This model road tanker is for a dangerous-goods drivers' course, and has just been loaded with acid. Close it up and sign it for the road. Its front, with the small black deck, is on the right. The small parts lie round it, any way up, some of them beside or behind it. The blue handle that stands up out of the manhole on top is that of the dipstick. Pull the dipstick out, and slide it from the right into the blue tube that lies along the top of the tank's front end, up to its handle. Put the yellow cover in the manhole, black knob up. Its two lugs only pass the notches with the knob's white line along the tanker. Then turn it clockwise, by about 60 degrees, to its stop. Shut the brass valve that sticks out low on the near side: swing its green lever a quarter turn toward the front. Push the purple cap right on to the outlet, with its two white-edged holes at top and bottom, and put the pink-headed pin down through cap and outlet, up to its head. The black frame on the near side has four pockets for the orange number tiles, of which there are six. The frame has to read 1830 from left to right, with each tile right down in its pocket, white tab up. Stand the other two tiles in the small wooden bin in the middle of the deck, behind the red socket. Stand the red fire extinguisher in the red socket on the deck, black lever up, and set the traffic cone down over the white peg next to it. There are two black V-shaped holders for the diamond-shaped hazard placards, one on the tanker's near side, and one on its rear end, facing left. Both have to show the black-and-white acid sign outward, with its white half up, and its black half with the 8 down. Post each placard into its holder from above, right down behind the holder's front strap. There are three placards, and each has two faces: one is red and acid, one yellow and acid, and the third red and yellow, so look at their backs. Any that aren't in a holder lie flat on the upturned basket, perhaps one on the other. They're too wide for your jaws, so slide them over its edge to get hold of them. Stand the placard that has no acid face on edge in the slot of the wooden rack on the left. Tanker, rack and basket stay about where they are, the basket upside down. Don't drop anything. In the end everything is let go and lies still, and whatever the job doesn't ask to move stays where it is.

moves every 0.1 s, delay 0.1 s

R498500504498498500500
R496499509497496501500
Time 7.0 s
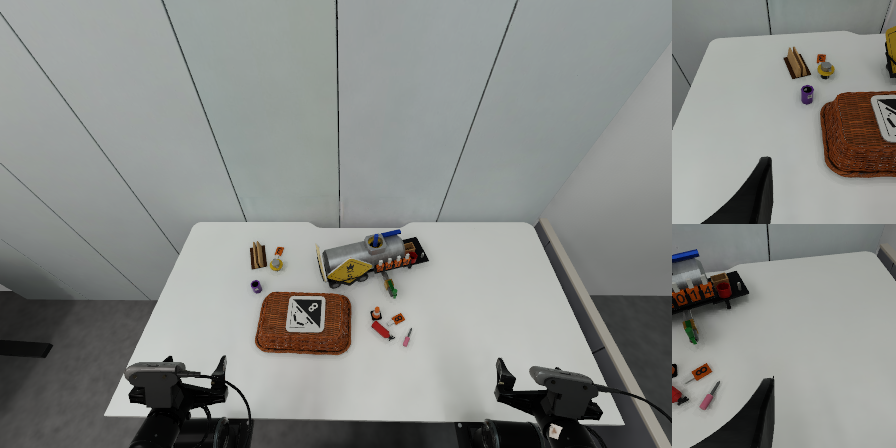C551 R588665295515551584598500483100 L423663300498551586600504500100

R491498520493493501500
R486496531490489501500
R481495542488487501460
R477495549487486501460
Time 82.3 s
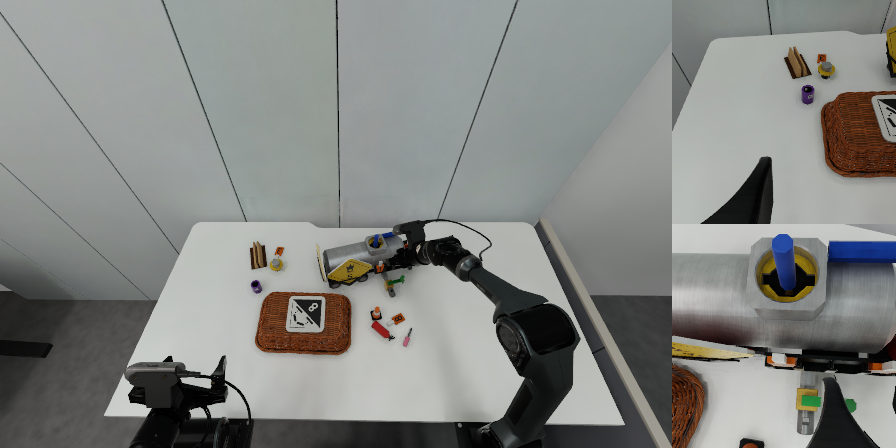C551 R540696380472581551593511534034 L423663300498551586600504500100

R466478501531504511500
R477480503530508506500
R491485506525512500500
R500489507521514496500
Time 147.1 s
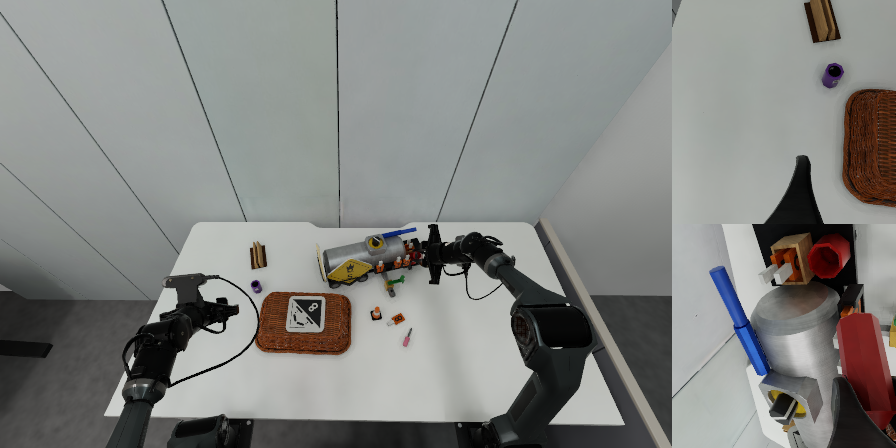C551 R553696383458578546489545412022 L417678335494579561599499510060

R508514543475525535490
R505523532478518529490
R503530521481513522490
R501527508486507513490
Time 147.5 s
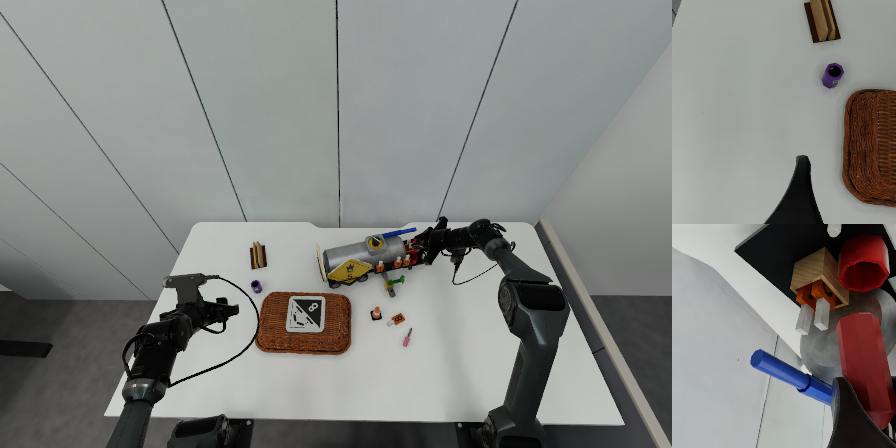C551 R556703398445572542453514413022 L417678335494579561599499510060

R500521500490503508490
R500509497495501504490
R500501497497500503490
R501498498
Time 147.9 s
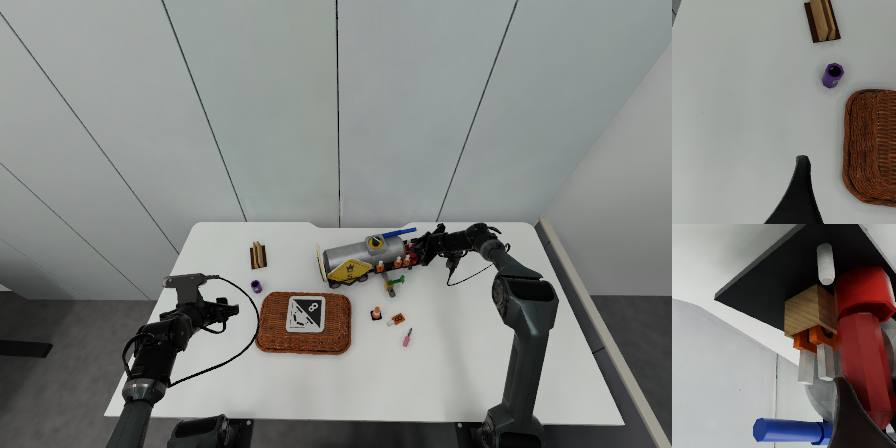C551 R556710399441572538448503414022 L417678335494579561599499510060

R501498498
R501498498
R501498497
R501498498
hold
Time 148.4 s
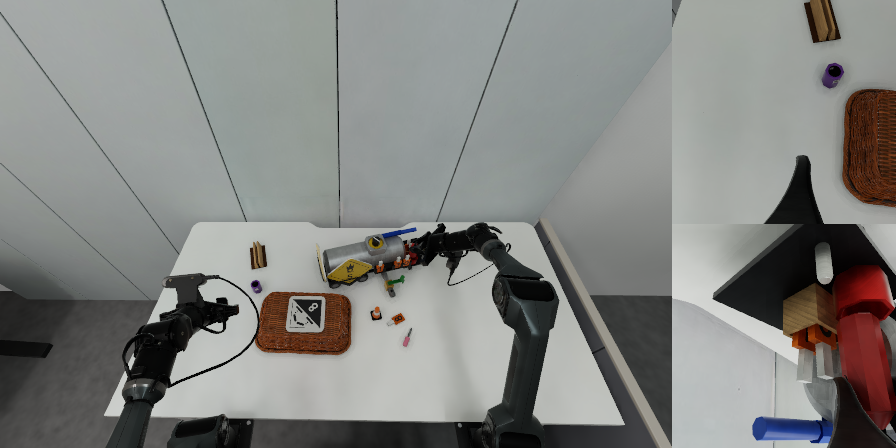C551 R556710399440571537449502414022 L417678335494579561599499510060

hold
hold
hold
hold
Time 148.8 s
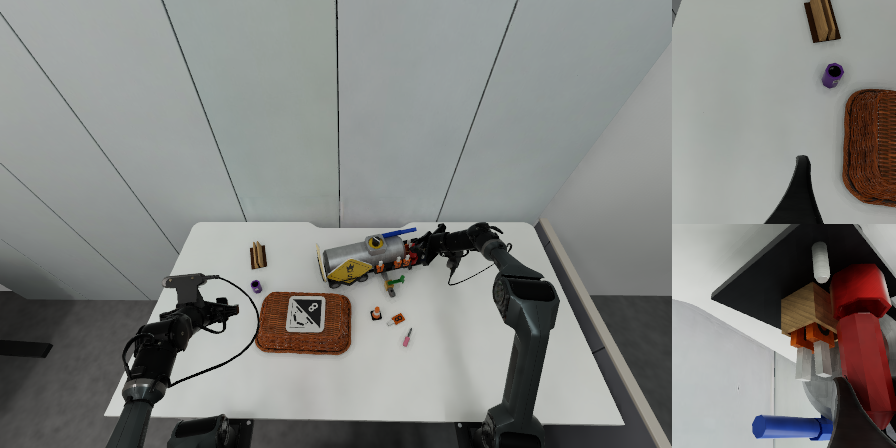C551 R556710399440571537449501414023 L417678335494579561599499510060

R499502499
R499503498499500499490
R499503498
R499503498
R499502498
R499502498
R499503498
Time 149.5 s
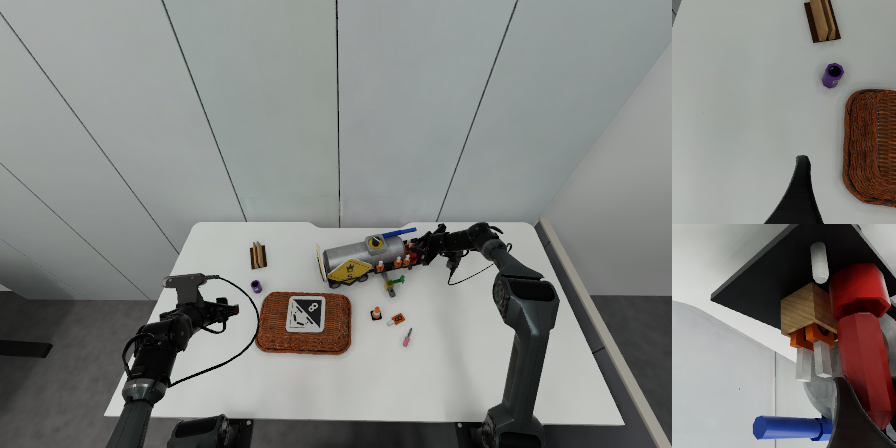C551 R556710399440571537448500415023 L417678335494579561599499510060

R500502498
R500502499
hold
hold
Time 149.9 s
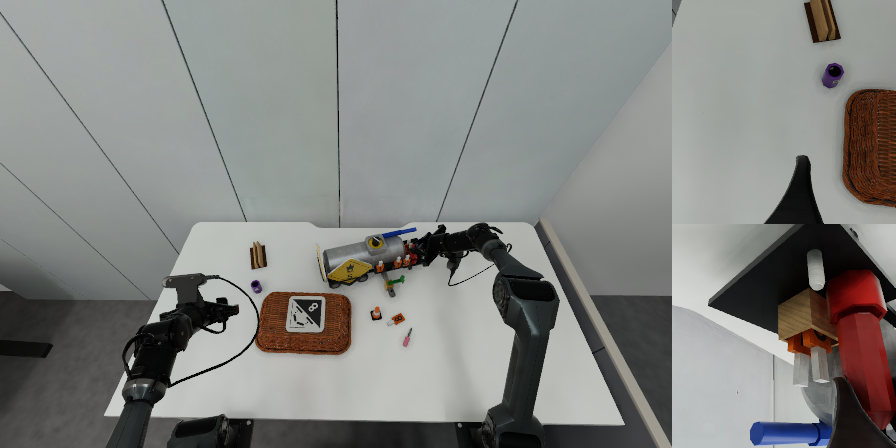C551 R557710398440571536448500414023 L417678335494579561599499510060

hold
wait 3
R498500499
R498501499
R499501499499499500490
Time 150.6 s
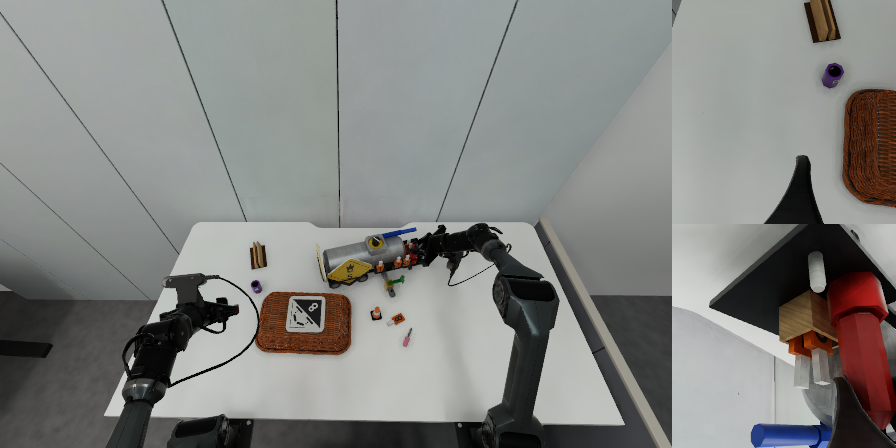C551 R557711398441572536448500415023 L417678335494579561599499510060

R499502500
R499503500
R499504500
R499504500499500500490
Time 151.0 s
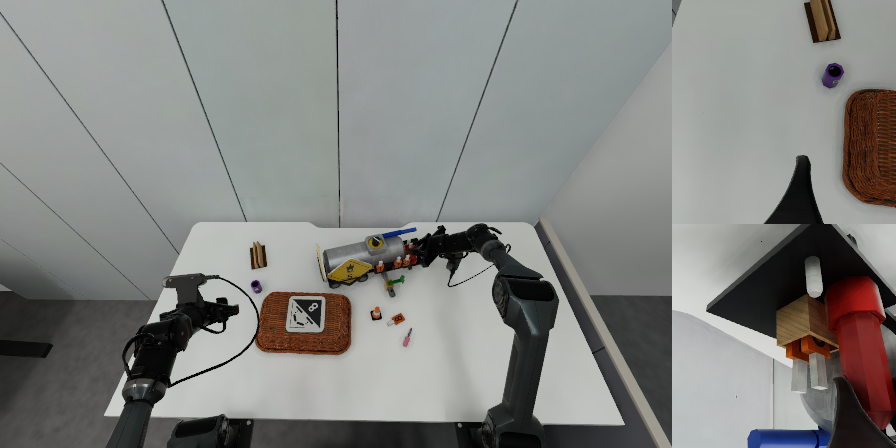C551 R556711398441572536448500414023 L417678335494579561599499510060

R499505500
R499505500
R499505500
R500504500
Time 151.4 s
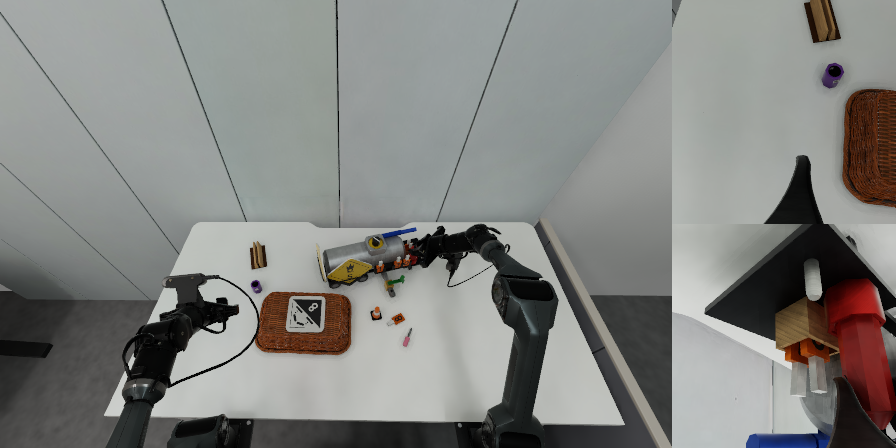C551 R556712398441572535448500414023 L417678335494579561599499510060

R500503500
R500503500
R500503500
R500502500
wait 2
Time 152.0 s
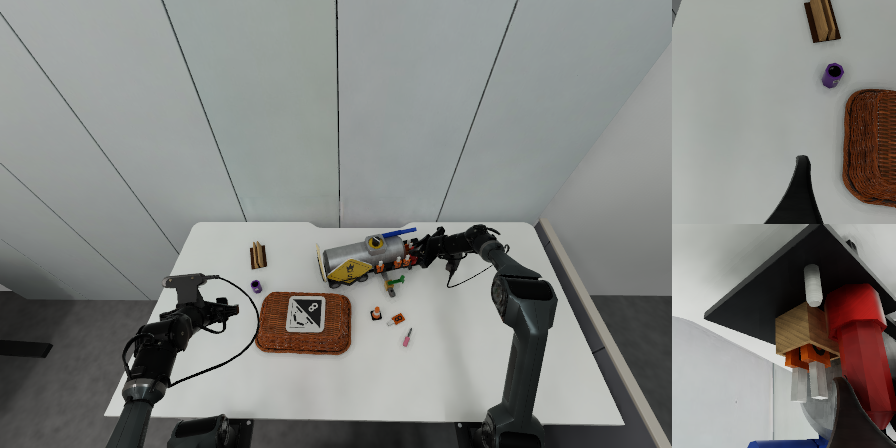C551 R556713398441573535448499414023 L417678335494579561599499510060

hold
R499504500
R499509501
R499511501
R499512501
R499509500
R499506500
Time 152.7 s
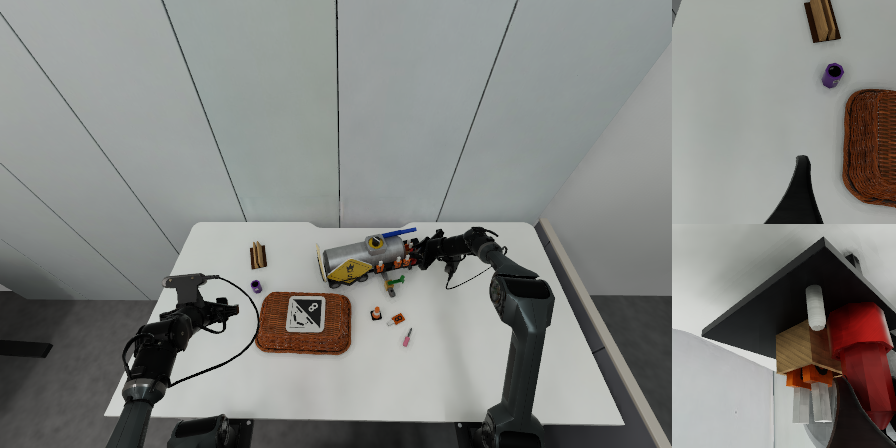C551 R556716398441573535448499415023 L417678335494579561599499510060

R499503500
R499503500
R499503500
R500503500
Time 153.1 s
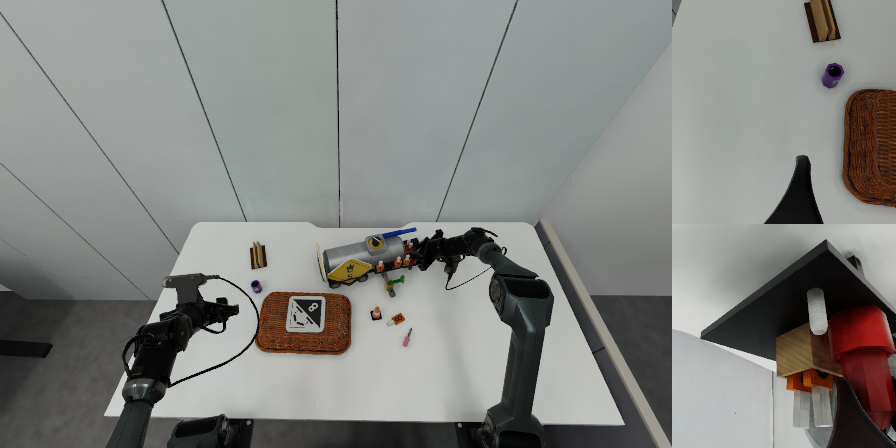C551 R556717398441573535448499414023 L417678335494579561599499510060

R500503500
R499502500
R499502500
R499502499
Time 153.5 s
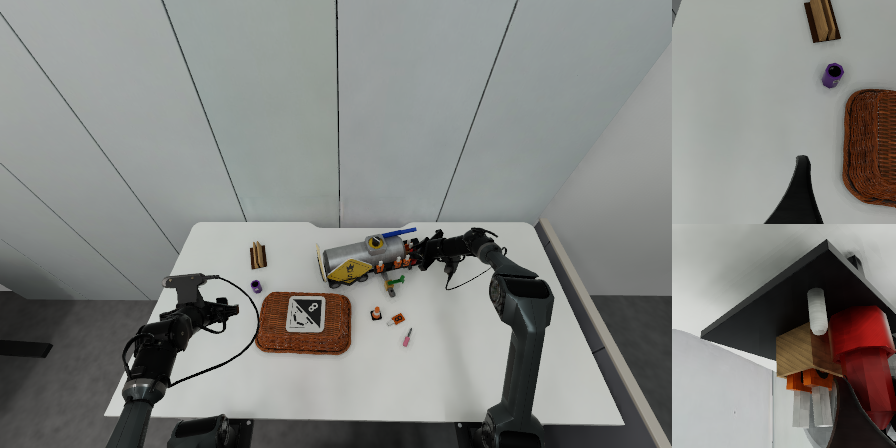C551 R556717398441572535448499414023 L417678335494579561599499510060

R499502499
R499502499
R499502499
R499502499
R499502499
R499501499500499500514
R499501499500499500509
R499501499500499500507
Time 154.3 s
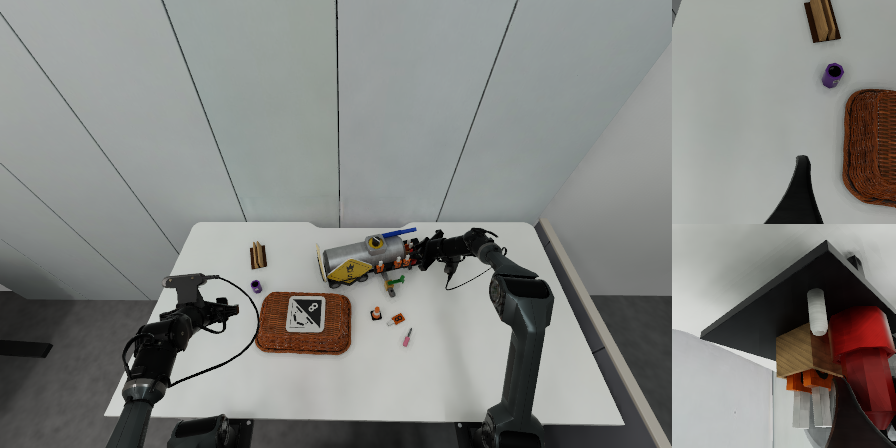C551 R556718398441573535448499414028 L417678335494579561599499510060

R501496501
R502494502
R502494502
R506489499
R510485497
R518475491
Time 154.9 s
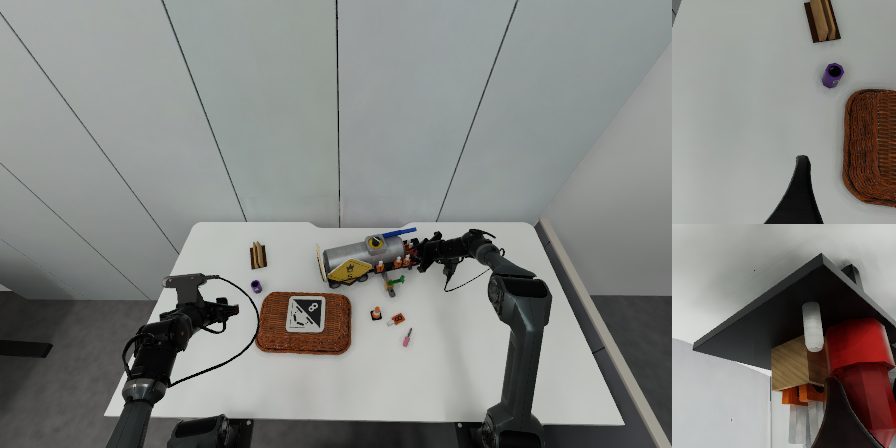C551 R556719397440573534449499414031 L417678335494579561599499510060

R526467486
R524465476501496499500
R517466468500492497500
R494477452499481494500
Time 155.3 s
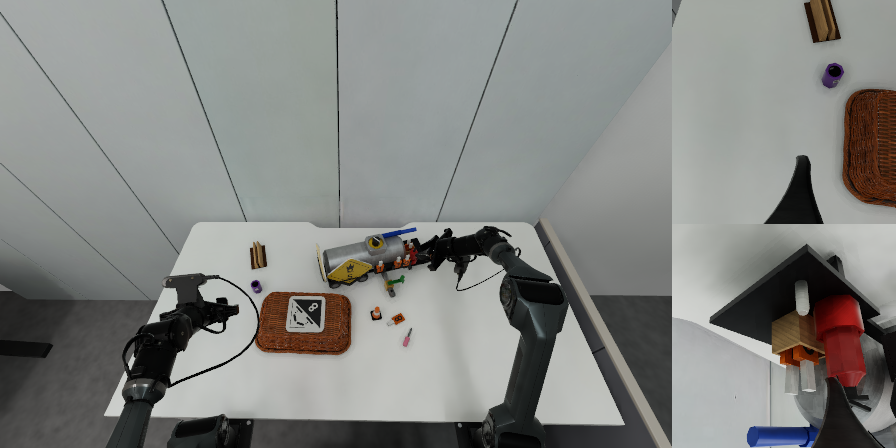C551 R561709393440572534450499413031 L417678335494579561599499510060

R476486441498472491500
R461498433498465490500
R451505430499462490500
R449515434499463492500
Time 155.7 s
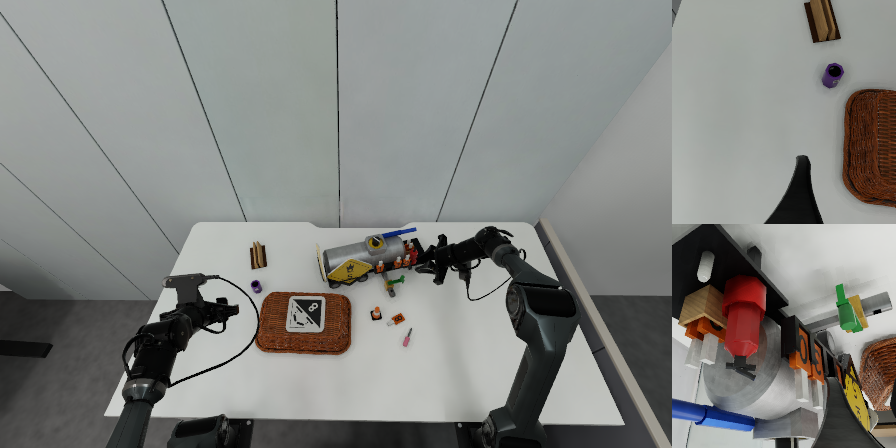C551 R556705378439577519472501404031 L417678335494579561599499510060

R450522440500466493500
R458528457501476495500
R466531473501485497500
R479526490502493498500
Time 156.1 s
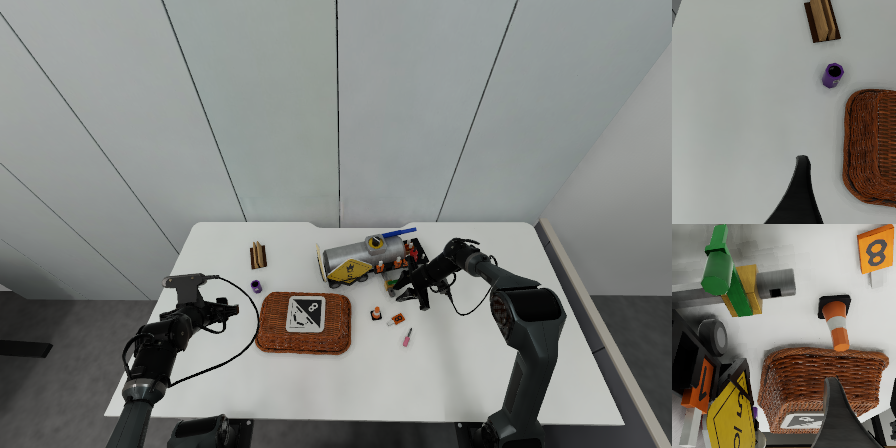C551 R536712356442581492512499401031 L417678335494579561599499510060

R487522497501498499500
R494512500
R498506501
R499503501
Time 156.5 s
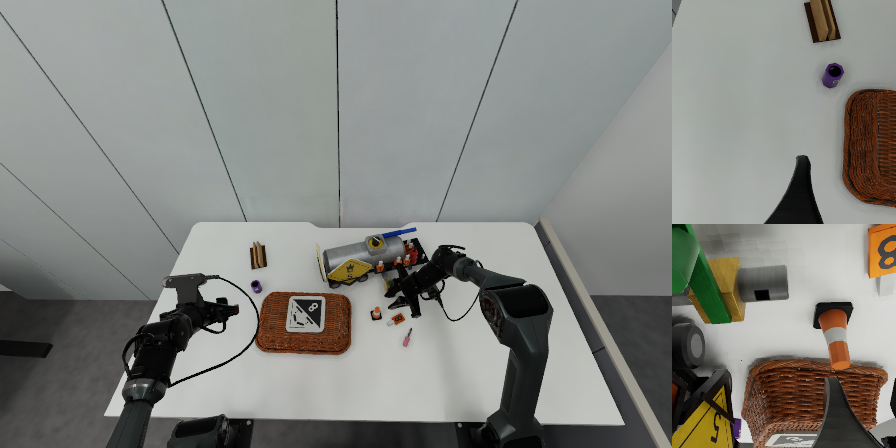C551 R532718354443582491516500401031 L417678335494579561599499510060

R500502501
R500502500
hold
hold
hold
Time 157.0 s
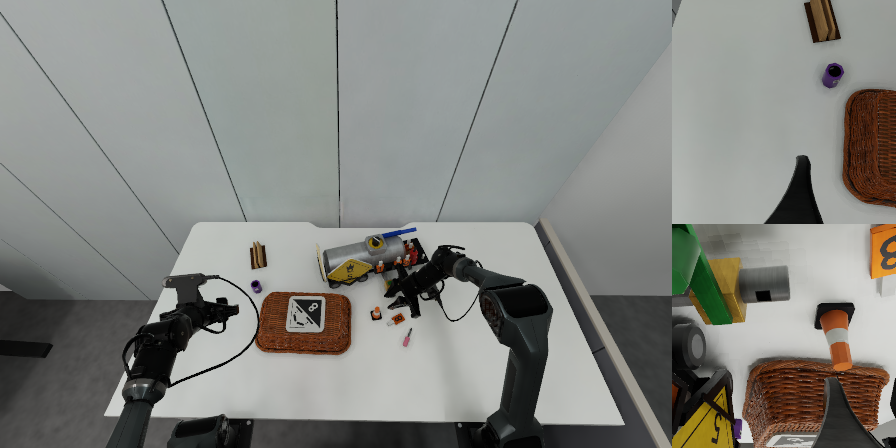C551 R532718354443582491516501401031 L417678335494579561599499510060

hold
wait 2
R496505499
R492510499501499500500
R487517498
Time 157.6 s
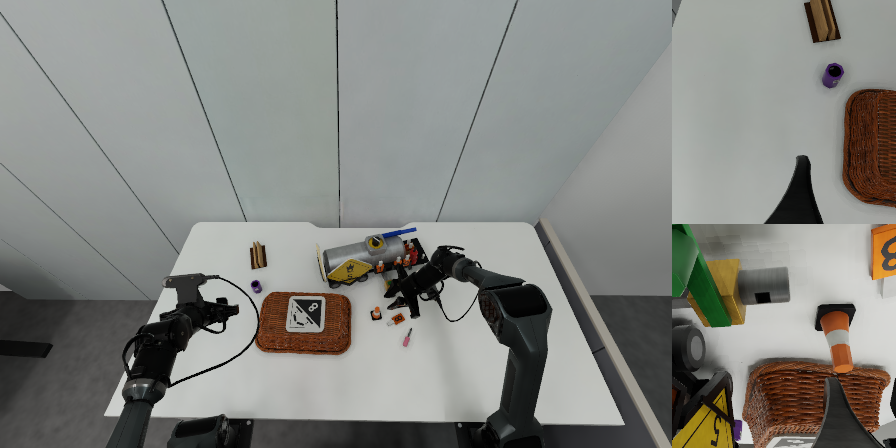C551 R532719354443582491516501401031 L417678335494579561599499510060

R484522498
R485521498
R487519499
R490514499
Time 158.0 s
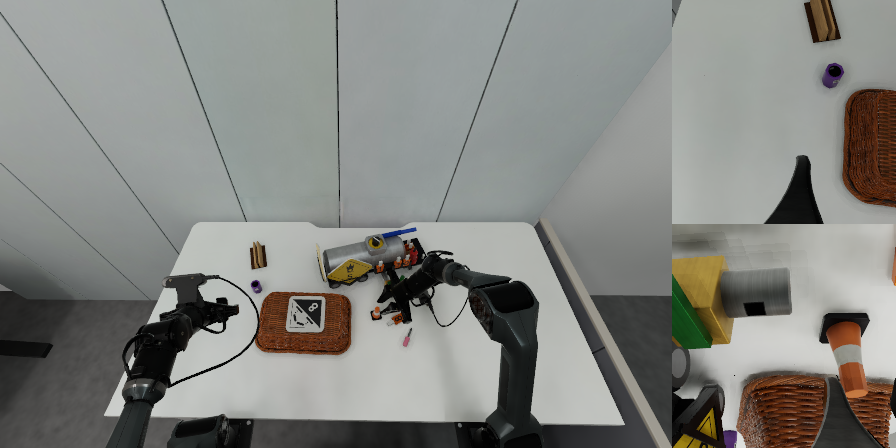C551 R527725353443582491517501401031 L417678335494579561599499510060

R492511500
R496506500
R498502501
hold
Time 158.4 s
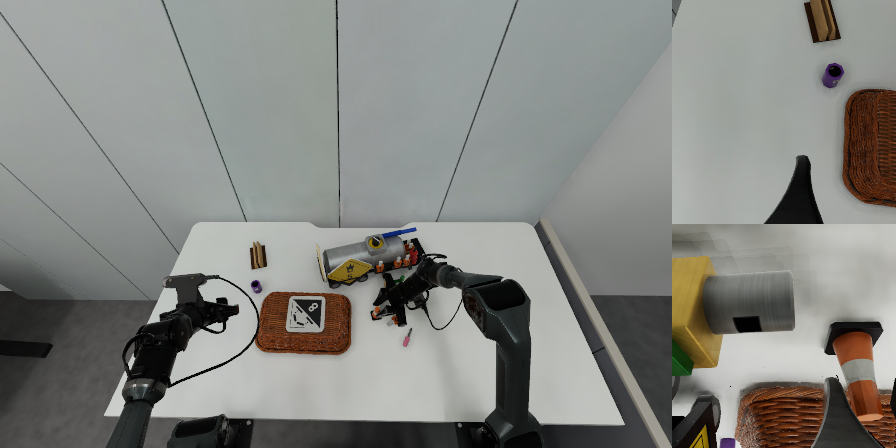C551 R524730353443582491517501401031 L417678335494579561599499510060

hold
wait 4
R500500500500500500469
R500500500500500500469
R500500500500500500484
